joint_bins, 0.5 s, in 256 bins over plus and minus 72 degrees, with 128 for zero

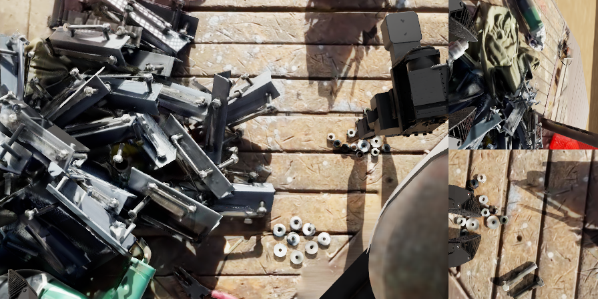R joints 1 -45 65 -115 -107 -16 -70, 134 -142 15, 0 0 -100, -62 -78 0, 26. L joints 15 10 42 -110 -13 29 -68, 375 445 199, 74 -32 -59, -39 -92 2, 92. Camera 152 207 1018, 14 -14 -98, -70 -71 0

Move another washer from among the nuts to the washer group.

129 129 129 128 130 127 128 25 128 128 128 128 128 128 128 255
